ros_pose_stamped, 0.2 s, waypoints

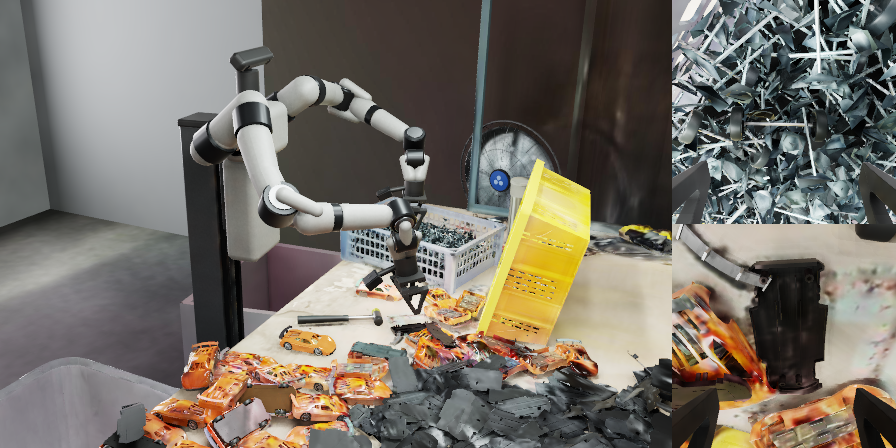R 463 -107 75, 17 8 -98, -50 86 -1, 71. L 369 286 142, 0 1 -100, -30 95 0, 80. Camera 806 -1664 864, -31 89 -34, 94 33 0
right_pose: {position: {x: 0.4627, y: -0.1074, z: 0.0749}, orientation: {x: -0.259, y: 0.961, z: 0.018, w: 0.092}}
right_gripper: {position: 0.0706}
left_pose: {position: {x: 0.3686, y: 0.2864, z: 0.1425}, orientation: {x: -0.152, y: 0.988, z: 0.003, w: 0.001}}
left_gripper: {position: 0.0799}

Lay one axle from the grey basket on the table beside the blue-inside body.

right_pose: {position: {x: 0.4594, y: -0.1073, z: 0.0693}, orientation: {x: -0.266, y: 0.960, z: 0.022, w: 0.086}}
right_gripper: {position: 0.0700}
left_pose: {position: {x: 0.3685, y: 0.2862, z: 0.1424}, orientation: {x: -0.152, y: 0.988, z: 0.003, w: 0.001}}
left_gripper: {position: 0.0797}
